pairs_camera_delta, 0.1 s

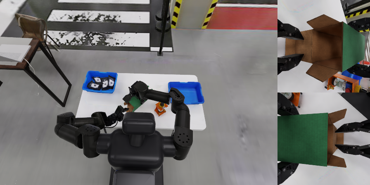R -6 69 1354, 7 44 89, -70 -62 37, 93. L -85 171 1374, 59 -20 78, 70 62 -37, 40. Camera 1323, -1 -50 -86

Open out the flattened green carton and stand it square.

R: rotation rx=+0.0 ry=+0.0 rz=-0.1 grip=-41
